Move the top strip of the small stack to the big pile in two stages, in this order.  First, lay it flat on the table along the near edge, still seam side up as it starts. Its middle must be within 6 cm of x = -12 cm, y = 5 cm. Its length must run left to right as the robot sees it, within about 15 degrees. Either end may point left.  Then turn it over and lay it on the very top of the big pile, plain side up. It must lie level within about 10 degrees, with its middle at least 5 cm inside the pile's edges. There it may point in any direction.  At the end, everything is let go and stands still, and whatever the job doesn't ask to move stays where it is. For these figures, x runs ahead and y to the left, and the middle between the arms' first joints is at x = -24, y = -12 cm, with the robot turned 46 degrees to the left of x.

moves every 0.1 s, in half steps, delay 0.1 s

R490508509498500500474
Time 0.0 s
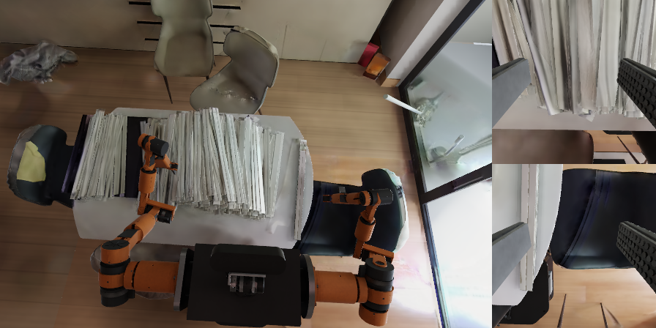C569 R613819329499597523600502495072e630800267 L417815360500600499600500495073e409787309

R483520513496500500474 L506500504
R469528522494502500481 L506498504
R460536528490504499500 L504498502
R450544539488504499500 L506500502
R443550545486504501500 L506500502
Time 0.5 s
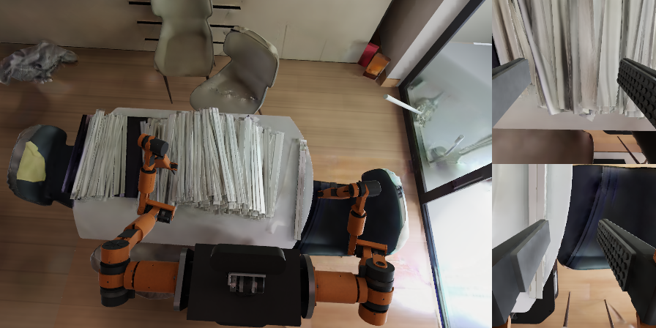C569 R604827336499599517600502492043e623800272 L417815360500600499600500495073e409787309

R443554545486504501500
R444556543486504499500
R452558535486504499500
R462558528486504501500
R471556520490502501500
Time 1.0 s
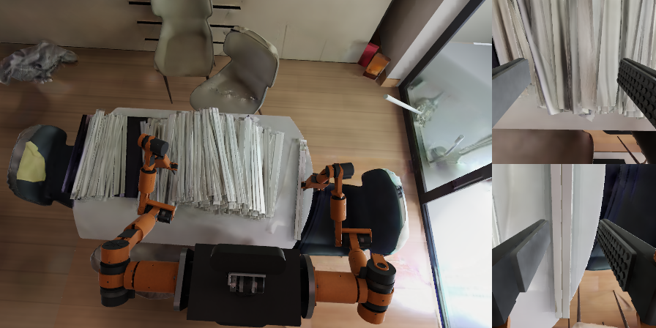C569 R590841348500600505599501488043e611799280 L417815360500600499600500495073e409787309

R481552513492502500500
R490548505492502500500
R496544500494502498500
R500536496
R502530494
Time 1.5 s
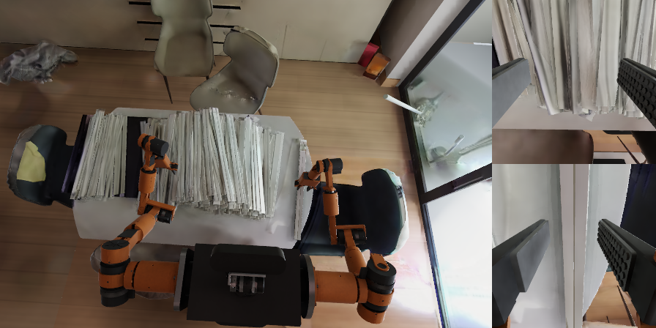C569 R586852351500600500599500486043e607799282 L417815360500600499600500495073e409787309

R504518494
R504508492
R502504494
R502504494
R504504494
R504502494
R502502496
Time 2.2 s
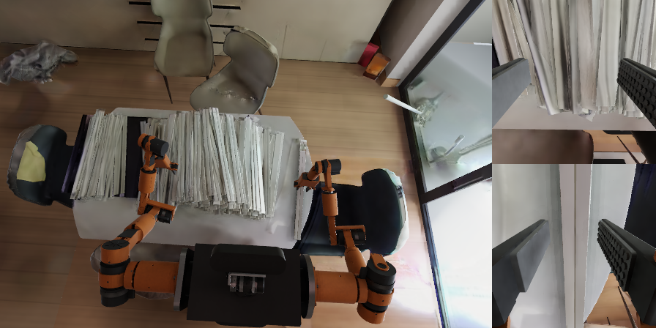C569 R586854351500600500599500486043e607799281 L417815360500600499600500495073e409787309

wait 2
R502512500
R502524500
R502532498
R502534500
R502530500
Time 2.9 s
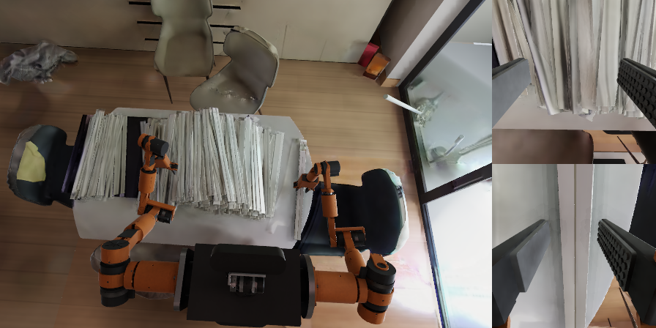C569 R586860351500600500599500485043e607800280 L417815360500600499600500495073e409787309

R502524500
R500518498
R500514498
R500506500
hold
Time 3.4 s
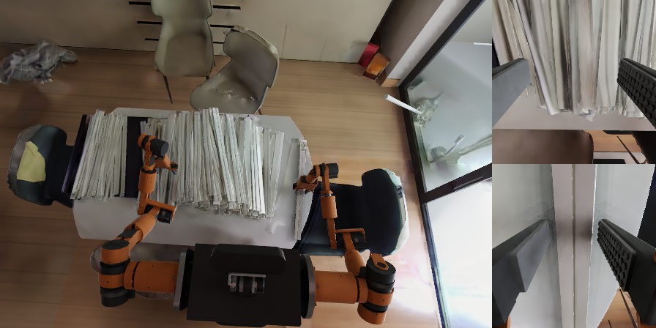C569 R587864351500600500599500485043e607801278 L417815360500600499600500495073e409787309

hold
hold
R500500500500500500481
R500500500500500500481
R500500500500500500486
R500500500500500500494
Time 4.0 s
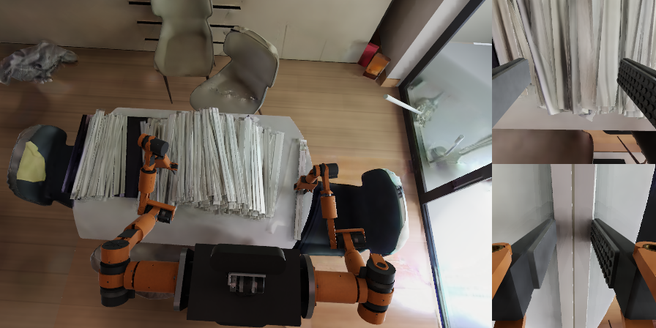C569 R587864351500600500599500485032e607801278 L417815360500600499600500495073e409787309

R500500500500500500494
R502500500500500500493
hold
R500500500500500500504
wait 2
R500488500
R500474500
R496456494500504500500
R491446490500510500500
R476446469500520500500
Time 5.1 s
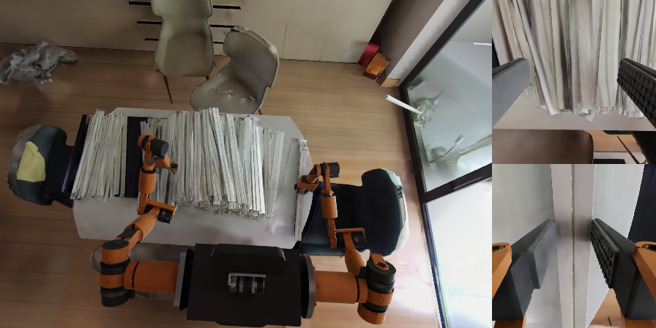C569 R587857349500600499598500482031e605801277 L417815360500600499600500495073e409787309

R461446448500528500500
R445464423500536502500
R437482410500542502500
R432494406498544500500
R428498406498544500500
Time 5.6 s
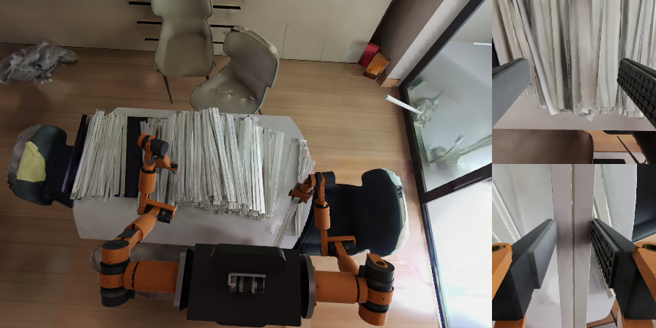C569 R573848330500600500585500448031e593804267 L417815360500600499600500495073e409787309

R423500410500546500500
R419502417500548500500
R411504425500548502500
R406504435500546502500
R397506444498546500500e435486448
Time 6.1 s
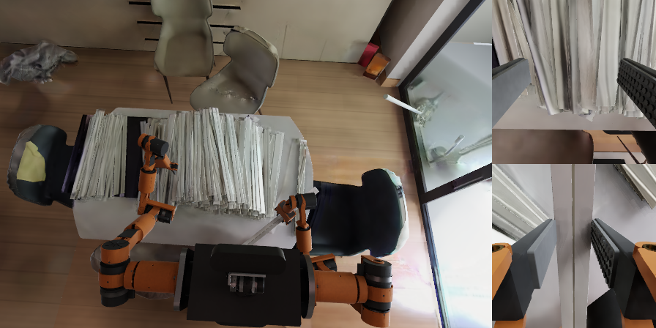C569 R551849309499600500553501415031e573805248 L417815360500600499600500495073e409787309

R393508450498546500500e443484459
R395508460500542500500
R392508464500542500500
R396510468500538500500e453480479
R404514470500534502500e471486490
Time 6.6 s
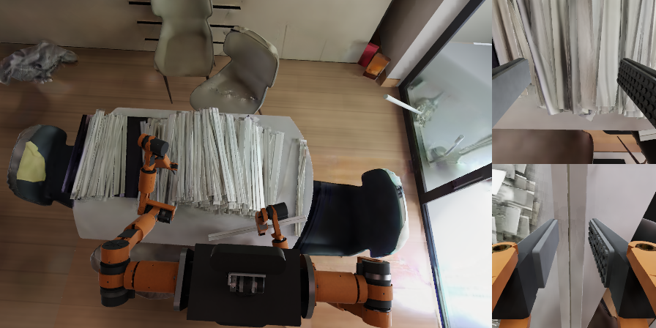C569 R522851297499600500513500401024e557800238 L417815360500600499600500495073e409787309

R422522475500526500500
R431528478500524500500
R500500500500500500500
R500500500500500500500
R488508499500510500500
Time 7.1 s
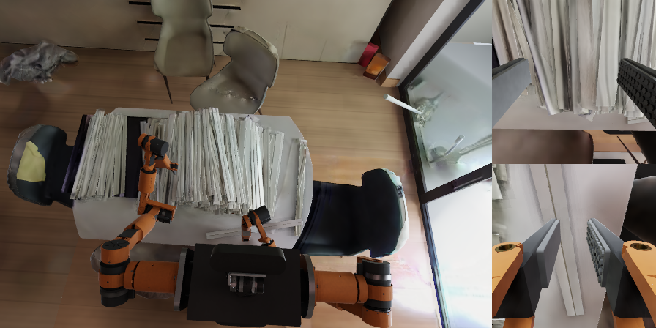C569 R512854296499600501497501400024e554799237 L417815360500600499600500495073e409787309

R488502495
hold
hold
hold
R512504507500496500524
R525508513500492500524
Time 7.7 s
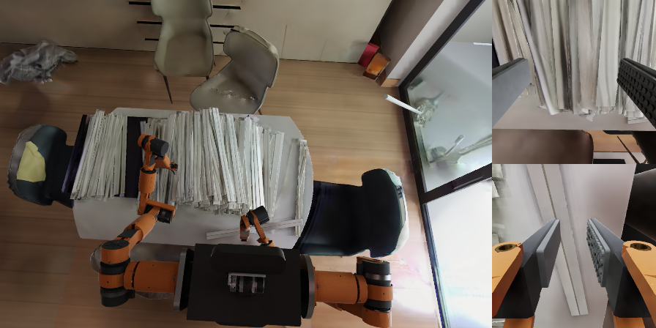C569 R511855294499600500498500400031e556800238 L417815360500600499600500495073e409787309

R539512520500488500517e554526539
R545514523500484500500e567530550
R546514527502484498500
R537512520500486498500
R529508514500490500500
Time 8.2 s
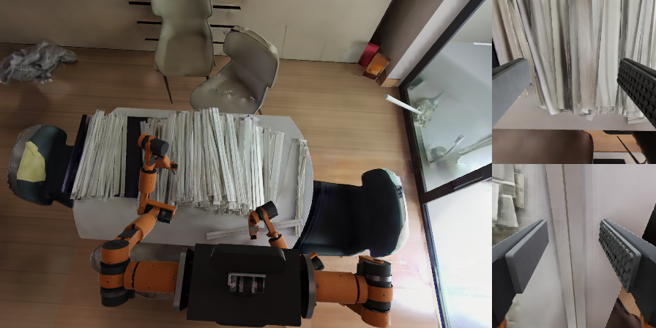C569 R521859300499600500511500401046e566804245 L417815360500600499600500495073e409787309

R523506511500494500500e540512528
R512504505e529508524
R506500506
hold
hold
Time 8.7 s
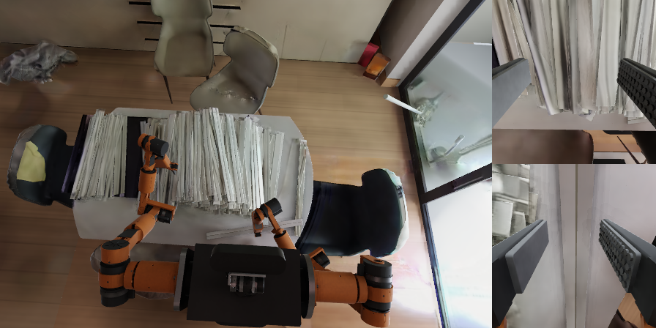C569 R524859302499600500514500401046e572806249 L417815360500600499600500495073e409787309

R500514498
R500526496
R502530494
R502530496e522506503
R500522498e523506511
R502514502
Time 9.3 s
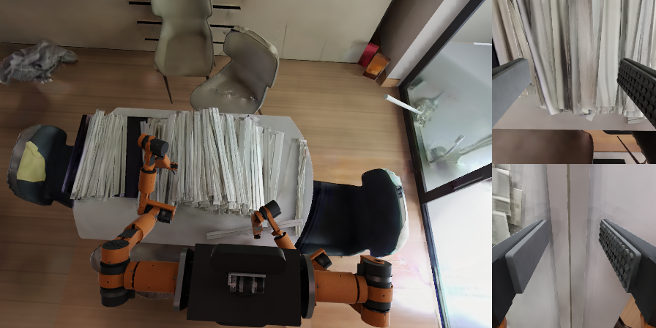C569 R524866300499600499514500401046e574807248 L417815360500600499600500495073e409787309

R500506502
hold
hold
hold
R500500500500500500478
R500500500500500500478
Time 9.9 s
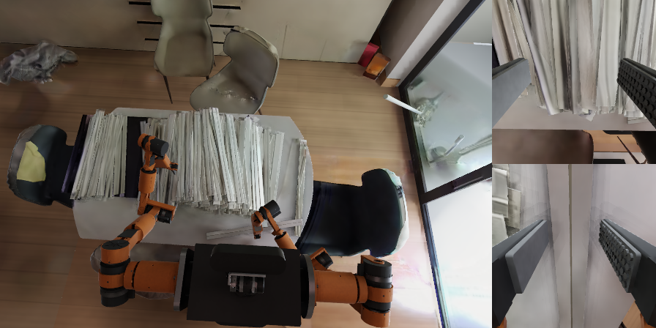C569 R524867301499600500514500401040e575807248 L417815360500600499600500495073e409787309

R500500500500500500485
R500500500500500500494
R500502500500500500494
R500500500500500500494
R500500500500500500504
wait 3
R500488500
R500476500
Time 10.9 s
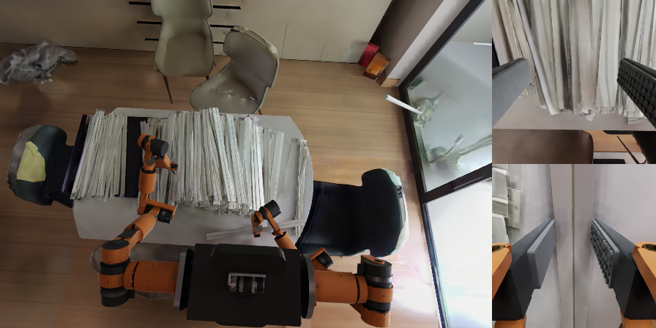C569 R524866301499600499514500401031e574807249 L417815360500600499600500495073e409787309

R484468493500506500500
R467464486500510500500
R449476479500514500500e470490506
R436490474500520500500e466488500
R438500474500518500500
